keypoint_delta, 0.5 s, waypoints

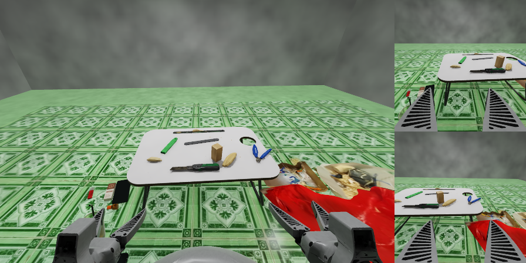R 287 438 305, 0 34 94, 100 -3 1, 119. L -227 459 298, 1 38 93, 100 -1 -1, 119. Base. Camera 634, 0 50 87, 100 0 0

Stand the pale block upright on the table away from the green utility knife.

R500500500504500500495500500 L500500500 B525499494
